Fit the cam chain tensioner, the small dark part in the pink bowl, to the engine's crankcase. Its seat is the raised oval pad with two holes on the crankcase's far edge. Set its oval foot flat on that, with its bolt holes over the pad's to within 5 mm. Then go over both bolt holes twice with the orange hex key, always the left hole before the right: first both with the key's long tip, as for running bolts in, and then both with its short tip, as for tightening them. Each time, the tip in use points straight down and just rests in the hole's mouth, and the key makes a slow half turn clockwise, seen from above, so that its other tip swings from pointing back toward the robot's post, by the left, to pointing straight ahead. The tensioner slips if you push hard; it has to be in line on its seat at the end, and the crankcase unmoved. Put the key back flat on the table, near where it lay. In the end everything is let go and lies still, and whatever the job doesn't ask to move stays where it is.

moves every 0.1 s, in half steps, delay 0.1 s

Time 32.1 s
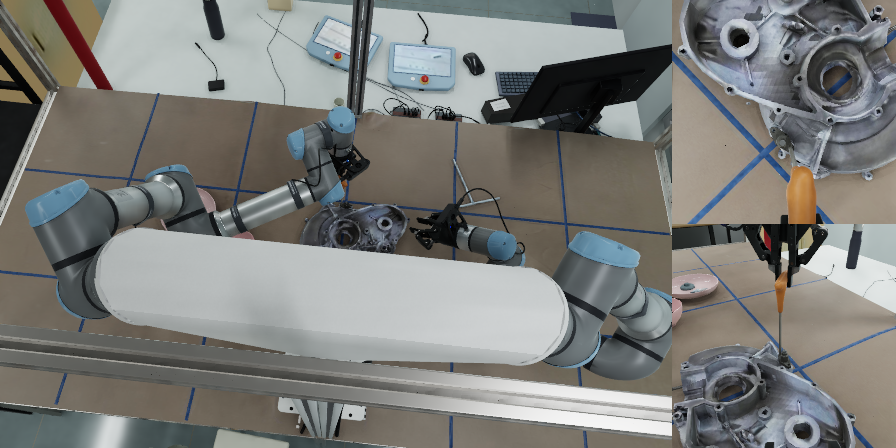C565 R574867418435560547559500581040 L513866458498600498425498434018

L519494512500580498490
L521494510500580500490
L521492510500580500490
L521492508500578500490
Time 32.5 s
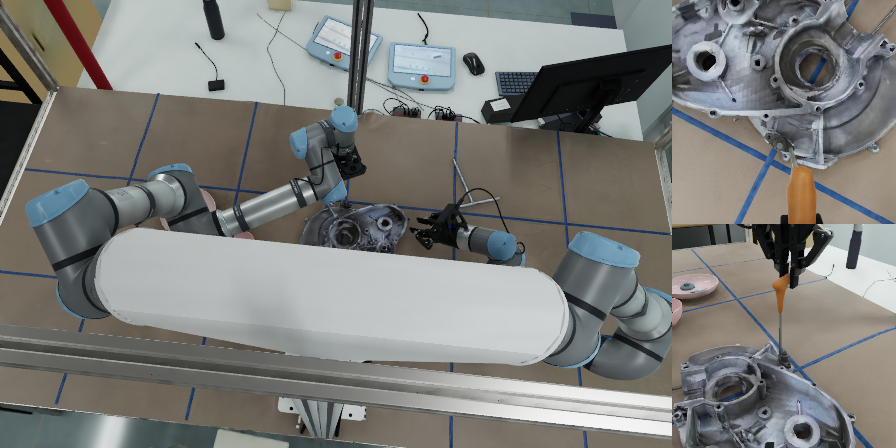C565 R574867418435560547559500581040 L515866459498600499406498467018

L523494506500576500490
L521494504500568500490
L518496500500562498490
L516496498500548498490
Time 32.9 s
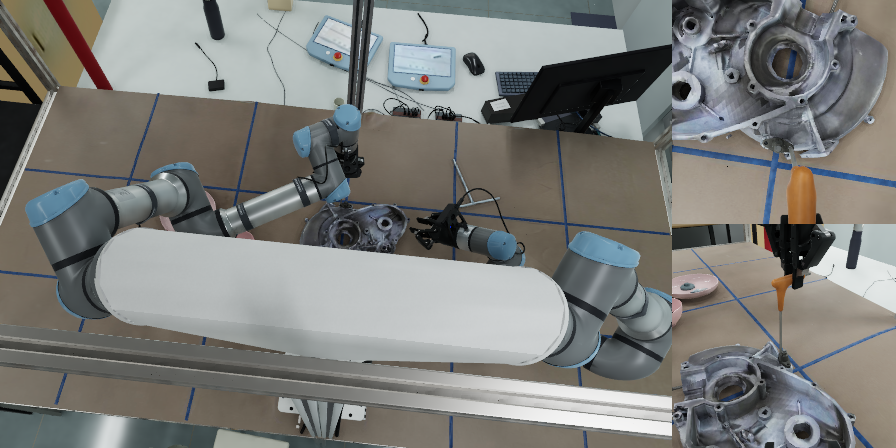C565 R574867418435560547559500581040 L517866460498600499400498494018

L514496499500536498490
L510496499500522500490
L508496499500514500490
L506496499502506500490
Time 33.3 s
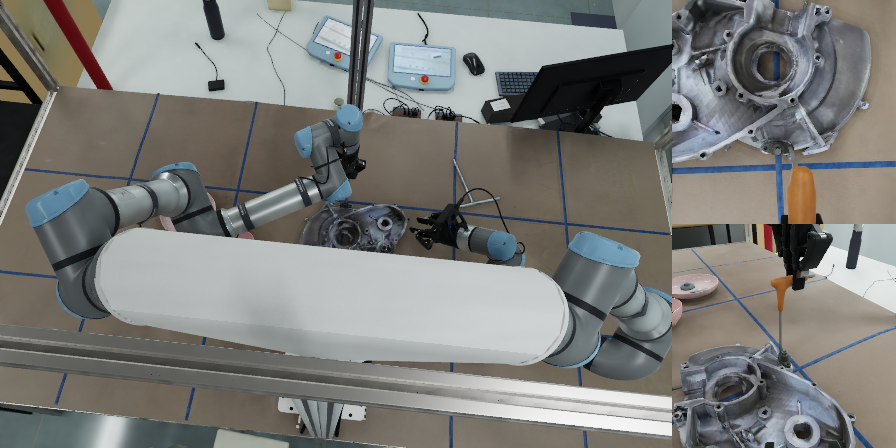C565 R574867418435560547559500581040 L518866459498600499401498514018

L506496499
L504496500
L504494500
L504494500
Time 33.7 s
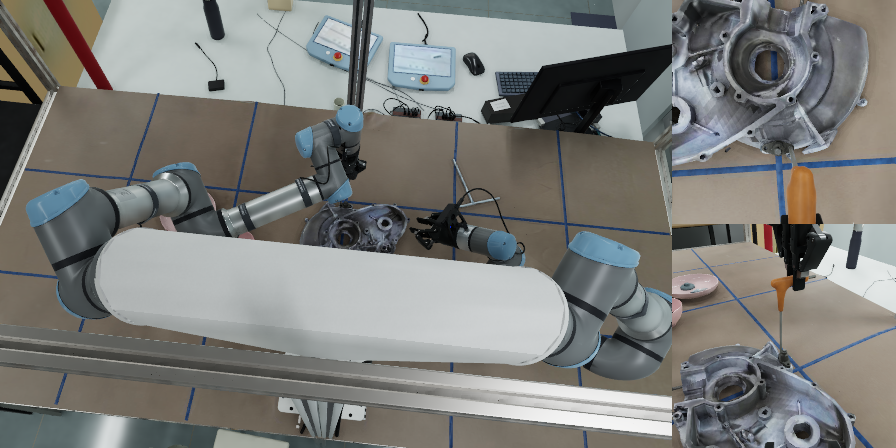C565 R574867418435560547559500581040 L518866460498600500401498516018

L504496500
hold
hold
hold
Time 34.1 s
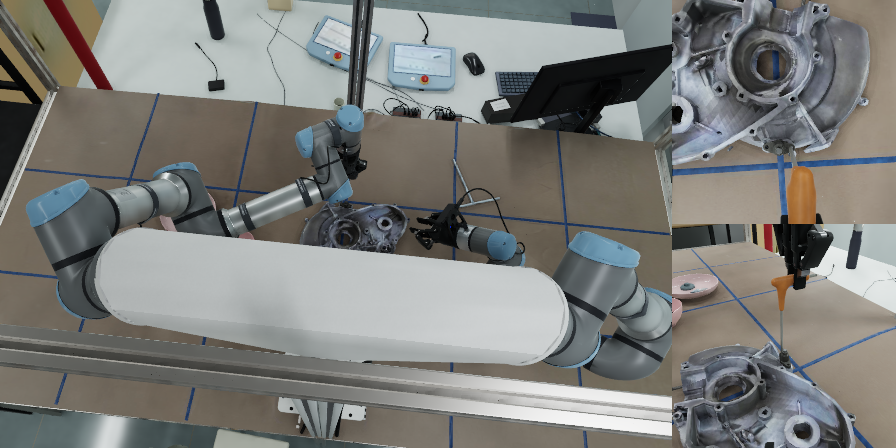C565 R574867418435560547559500581040 L519865459498600500401498516018

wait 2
L498500500
L498498500
L498496500
L498492500
L498484500498498500490
L498474502500496500490
L492462503500472500490
L484452504502450500490
L478448500502408500490
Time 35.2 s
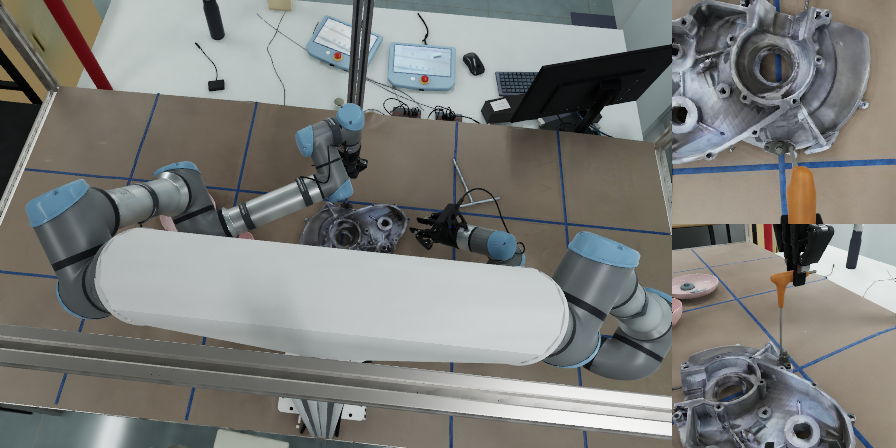C565 R574867418435560547559500581040 L519864459498600500401498514018

L471448495502374500490
L476462486502342500490
L480476478502320500490
L493488467502308500490
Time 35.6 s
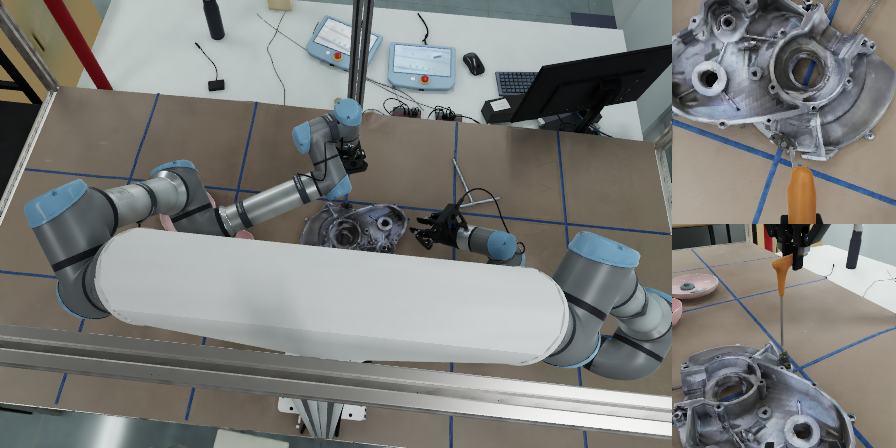C565 R574867418435560547559500581040 L517857458499600500403499475018

L504494459502298500490
L513500450502290500490
L520504442502280500490
L522512441502270500490
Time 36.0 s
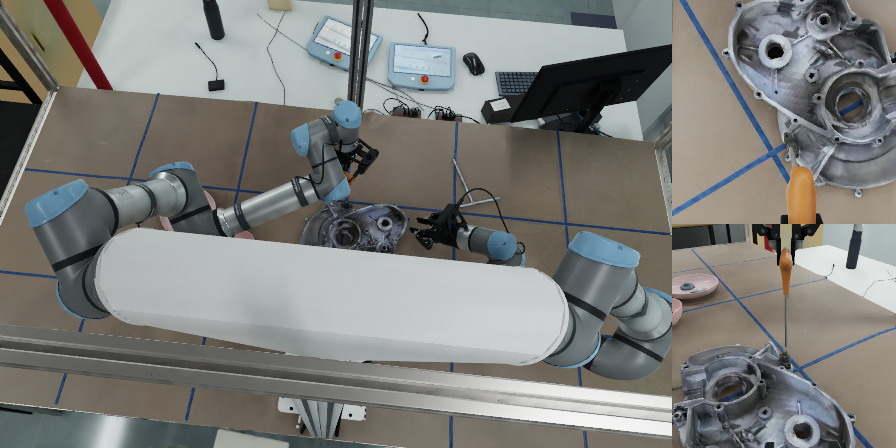C565 R574867418435560547559500581040 L517855455499600500448500415018

L522518441500260498490
L526526443500250498490
L529534445500240498490
L533540452500240498490
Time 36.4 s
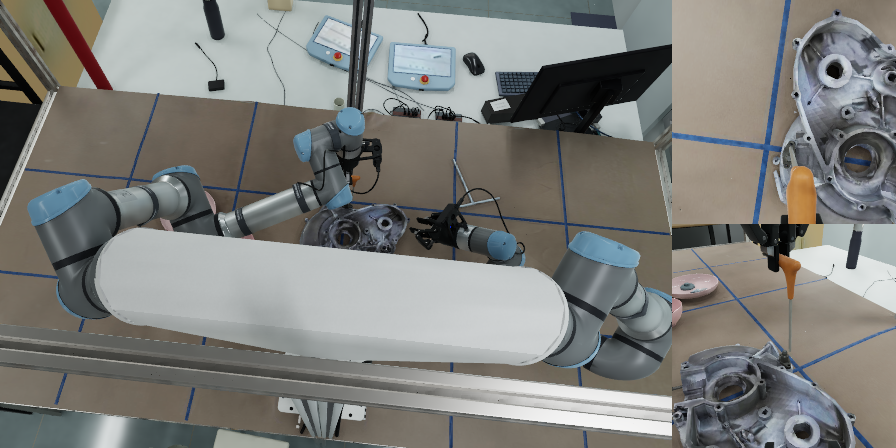C565 R574867418435560547559500581040 L520856450500600500513500401018

L538544458500238498490
L537544466500260498490
L535544472498280498490
L528540479498318498490
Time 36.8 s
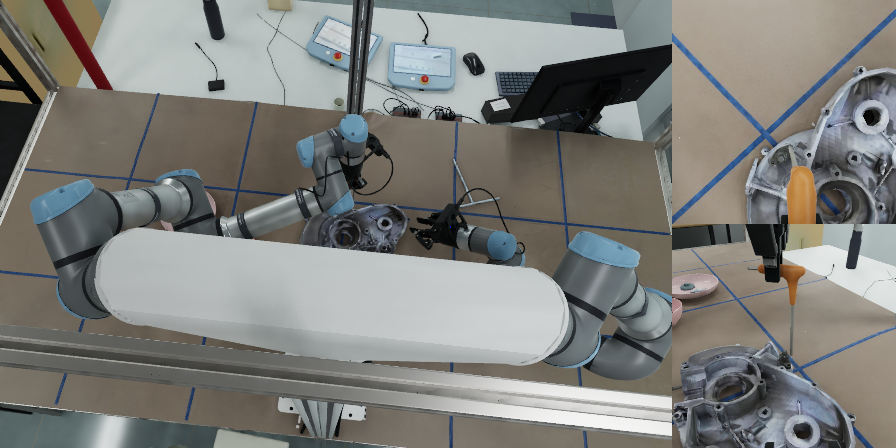C565 R574867418435560547559500581040 L522859447500600500572500431018

L524534483500356498490
L519524488500396498490
L511518493500434500490
L506512497500464500490
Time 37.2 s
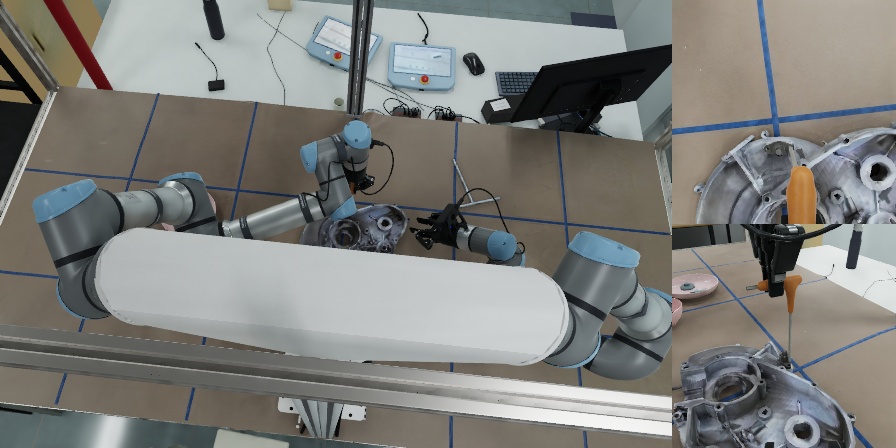C565 R574867418435560547559500581040 L524862445501600500598499483018

L504506500500482500490
L502504500500492500490
hold
hold
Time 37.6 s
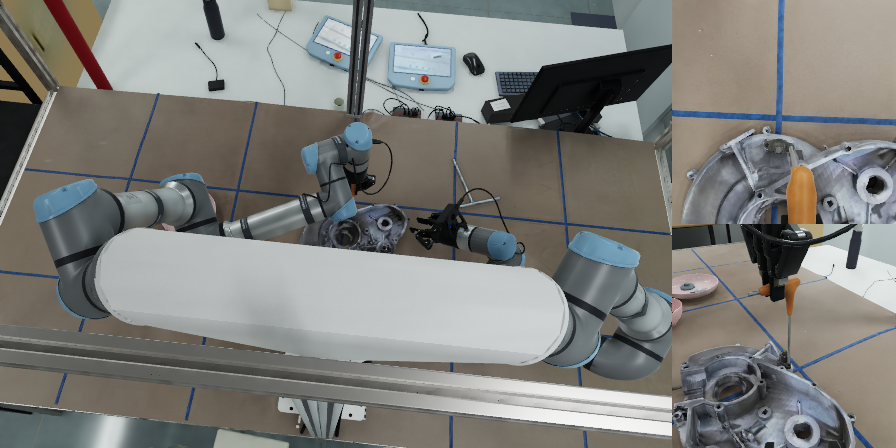C565 R574867418435560547559500581040 L525863444501600500600499494018

hold
hold
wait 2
L500502500
L500504500
